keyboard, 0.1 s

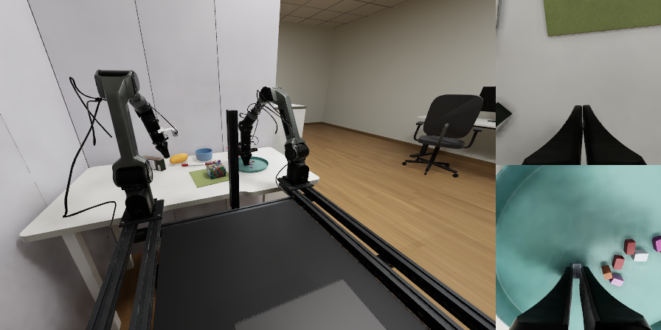R -10 422 1015, 1 100 -2, 78 0 62, 6. L -392 308 841, 24 97 9, 42 -2 -91, 0. Camera 442, 0 39 92, 100 0 0

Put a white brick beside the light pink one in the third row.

R> x3
